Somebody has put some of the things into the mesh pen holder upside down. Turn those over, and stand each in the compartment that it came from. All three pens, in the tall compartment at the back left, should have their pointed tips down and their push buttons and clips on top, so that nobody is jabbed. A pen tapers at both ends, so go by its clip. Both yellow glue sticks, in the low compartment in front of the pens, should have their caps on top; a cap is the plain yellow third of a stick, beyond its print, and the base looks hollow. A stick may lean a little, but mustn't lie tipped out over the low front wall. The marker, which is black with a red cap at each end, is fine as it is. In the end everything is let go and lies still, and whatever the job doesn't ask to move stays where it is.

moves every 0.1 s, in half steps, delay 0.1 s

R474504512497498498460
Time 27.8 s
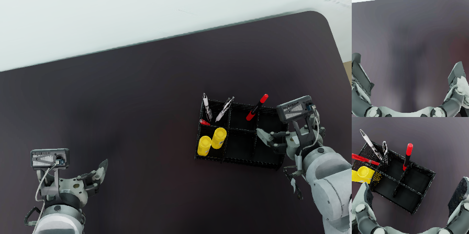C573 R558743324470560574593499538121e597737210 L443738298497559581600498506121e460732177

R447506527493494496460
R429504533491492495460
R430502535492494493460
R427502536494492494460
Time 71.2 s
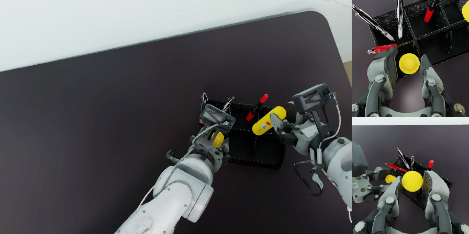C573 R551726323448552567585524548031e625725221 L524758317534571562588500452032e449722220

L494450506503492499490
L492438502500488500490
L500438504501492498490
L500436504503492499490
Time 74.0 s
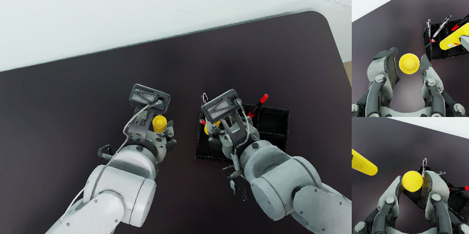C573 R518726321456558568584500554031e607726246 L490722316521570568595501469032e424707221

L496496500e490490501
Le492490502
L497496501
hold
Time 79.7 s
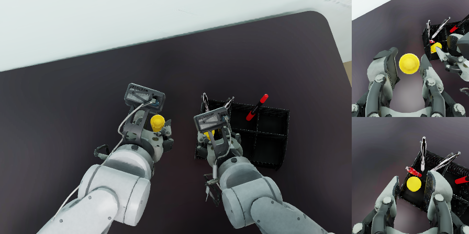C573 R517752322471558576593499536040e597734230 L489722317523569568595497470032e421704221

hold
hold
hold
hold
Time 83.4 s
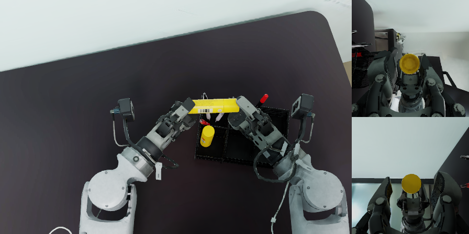C573 R530728329437500577502600502064e576737202 L507728328566500575501400499032e461731201

Re510502499 L505502499
Re510502499
hold
hold
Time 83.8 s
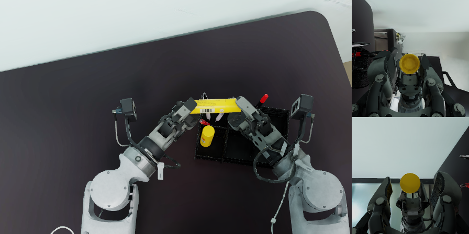C573 R529728329437500577502600502064e577737202 L507728328566500575501400499032e461731201

hold
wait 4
R499498497500500500460
R496498495500500500460
R498496496500500500460
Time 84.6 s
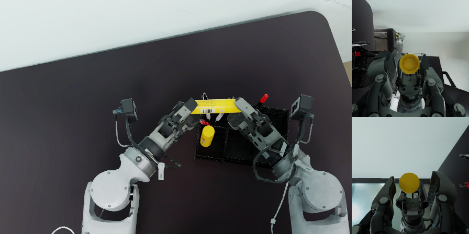C573 R529728328437500577502600502042e577737202 L508728328566500575501400499032e461731201

R497498498500500500468
R498498499500500500470
R498500499500500500470
R498500499500500500470
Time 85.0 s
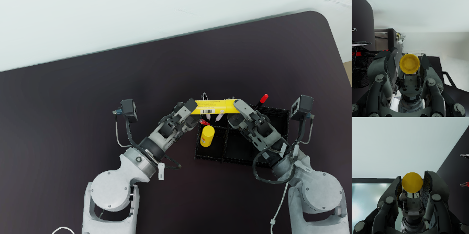C573 R529728328437500578502600502032e577737202 L508729328566500575501400500032e461731201

hold
L500498500500500500533
L500498500500500500533
L500500500500500500528
L500504500500500500509
hold
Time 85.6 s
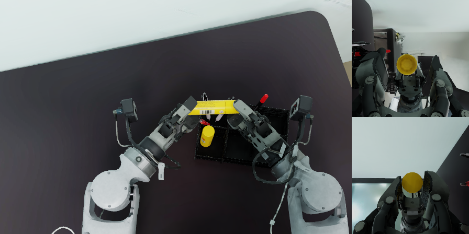C573 R529728328437500577503600502032e577737202 L508728328566499575500400499064e461731201

hold
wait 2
R499498497503498490490 L472502500
R497498493505496480490 L445502498
R494496490507494472490 L426502500
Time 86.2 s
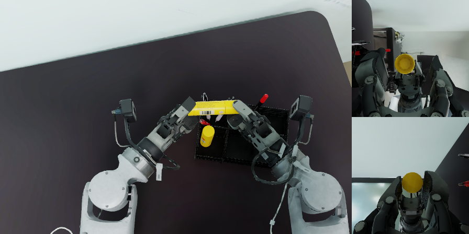C573 R529728328437502577505600502032e578737202 L507728327567499574500400499064e461731201

R493494489509492466490 L428502499
R495494492506494478490 L456500500
R497490493508494479490 L481500500
R496496491509494468490
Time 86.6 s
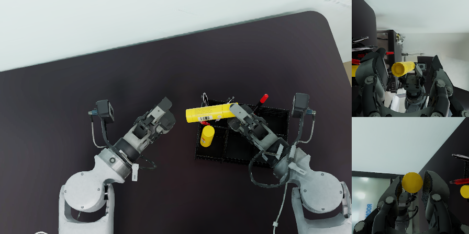C573 R528728326435512575526596507032e584737204 L494729327566499575500400499064e455731200

R494492490511492462490
R491492488511490462490
R493490489513490463490
R493490489513490463490
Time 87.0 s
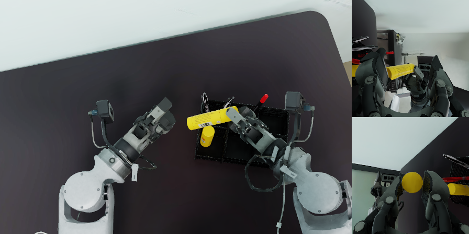C573 R527729324435523573546588513032e591737207 L494729327566499575500400499064e455731200

R493490489511492462490
R493490489511492462490
R493490489513490463490
R494492490513490463490
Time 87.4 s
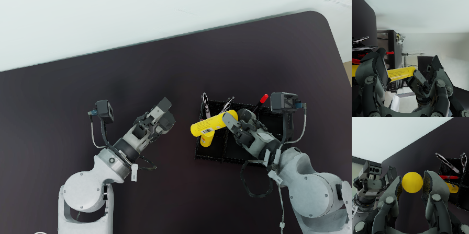C573 R526728321440537571569568523032e600736215 L494729327566500575500400499064e455731200

R494492490511490462490
R493490489511490462490
R494490490513492463490e520486552
R494490490513492463490e514486550
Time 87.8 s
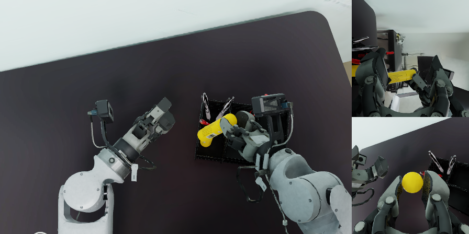C573 R525728319448548570583546531032e606733225 L494729327566500575500400499064e455731200

R492490490510490464490
R492490490510490464490
R493490491513492463490
R493490491513490463490e495482551
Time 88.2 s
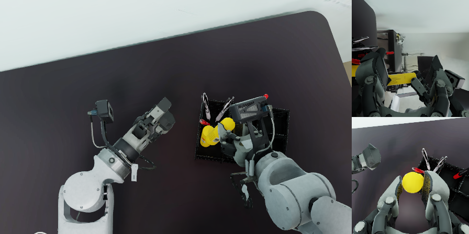C573 R524728316458557571590520538032e609730235 L494729327566500575500400499064e455731200

R494490494509492468490e490486541
R494490494507494476490
R493494496504496489490
R497496501
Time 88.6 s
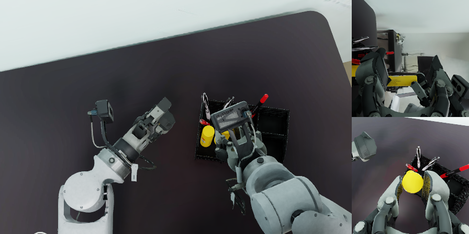C573 R523727315466561572590500543032e608727243 L494729327566500575500400499064e455731200

R501498503
R502498504
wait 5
R500510500
R498522499
R498536496
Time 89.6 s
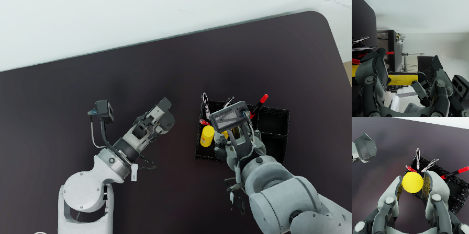C573 R523727315466560573590498543032e608727244 L494728327566499575500400499064e455731200

R497540493
R499538495
R500536496
R500534496
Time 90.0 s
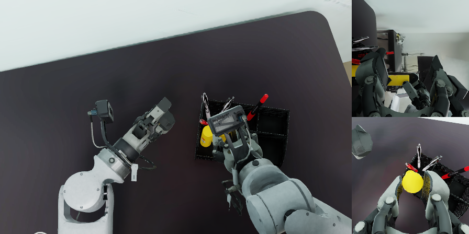C573 R522733315466560573590498543032e609728240 L494728327566499575500400499064e455731200

R500534496
R500532496e497512473
R500532496e496512472
R499534495
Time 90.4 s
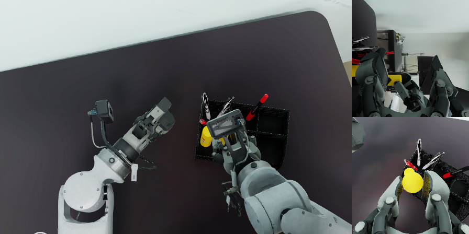C573 R523739315466560573590498544032e609729236 L494728327566499575500400499064e455731200

R499538495
R499546495
R498554496
R499560495
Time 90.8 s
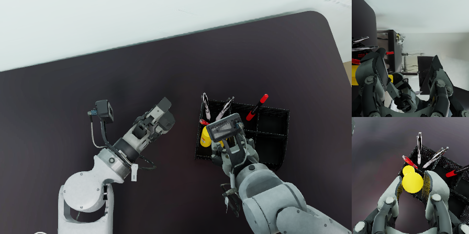C573 R523746315467560573590498543032e609731232 L494728327566499575500400499064e455731200

R500556493
R498538492
R497532493
R496530495
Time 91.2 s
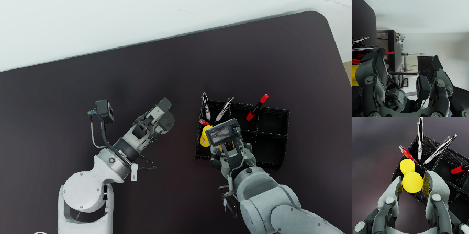C573 R523755315467560573590498543032e610731229 L494728327566499575500400499064e455731200

R497530493
R497524493
R496516495
R496514495
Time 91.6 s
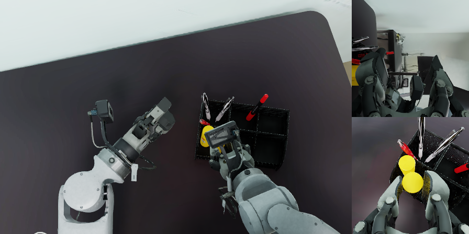C573 R523760315467560573590498543032e609732227 L494728327566499575500400499064e455731200

R496514495
R496516495
R496516495
R496516495
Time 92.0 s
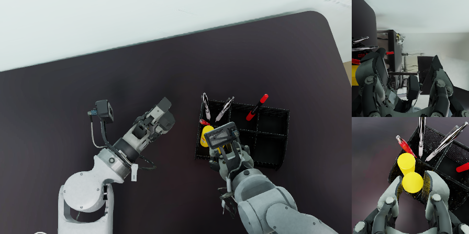C573 R523762315467560573590498543032e609732227 L494728327566499575500400499064e455731200

R497512493
R497506493
R496502495
R496502495
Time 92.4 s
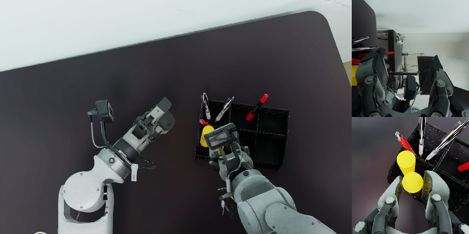C573 R523764315467560572590498543032e609732226 L494728327566499575500400499064e455731200

R496502495
R498500496
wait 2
R498500499500498500514
R500500500500498500513
R502498501500500500510
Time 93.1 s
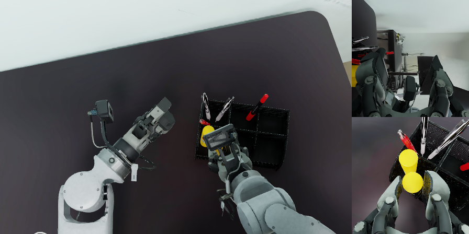C573 R522764314466561572590498544037e609732226 L494728327566499575500400499064e455731200

hold
hold
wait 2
R502484501
R500468500
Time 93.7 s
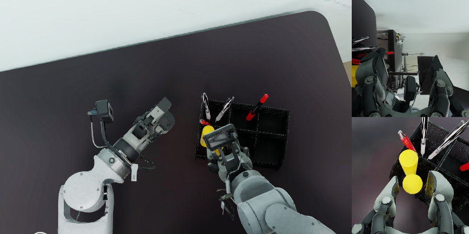C573 R522764314466561572590499544043e609732226 L494728327566499575500400499064e455731200

R500438504
R500420504
R499402506
R497394505
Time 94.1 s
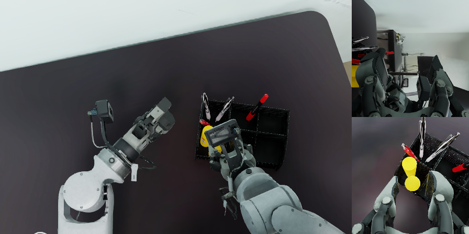C573 R523752314466562571590499544043e609731230 L494728327566499575500400499064e455731200

R497404505
R496418507e484496530
R497456505e487500513
R496480502
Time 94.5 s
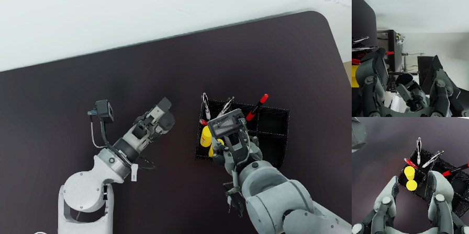C573 R523736314467561572590498544043e608730237 L494728327566499575500400499064e455731200

R498496499
hold
hold
hold
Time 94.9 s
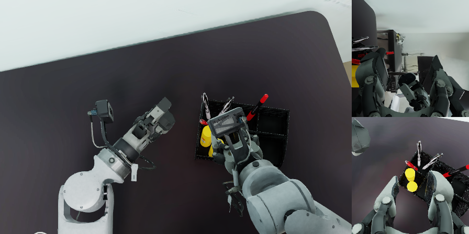C573 R523735315466561572590498544043e607730237 L494728327566499575500400499064e455731200

hold
hold
hold
hold
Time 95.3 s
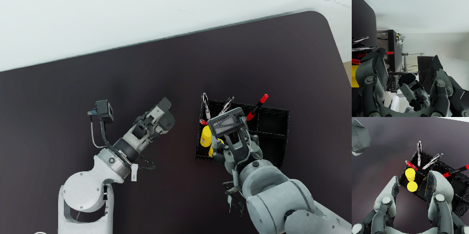C573 R523735314466561572590498544043e607730237 L494728327566499575500400499064e455731200

hold
hold
hold
hold
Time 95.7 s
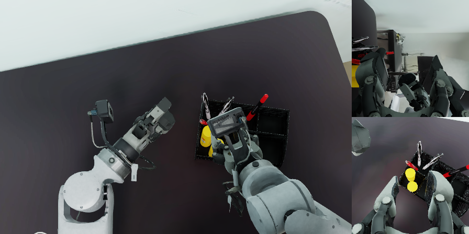C573 R523734314466561572590498544043e607730237 L494728327566499575500400499064e455731200

hold
hold
hold
hold
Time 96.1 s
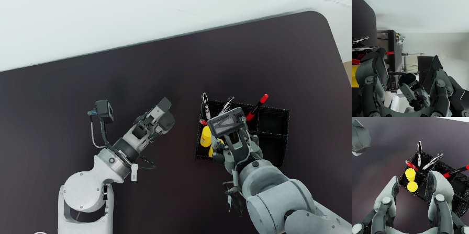C573 R523734314466561572590498544043e607730237 L494728327566499575500400499064e455731200

done
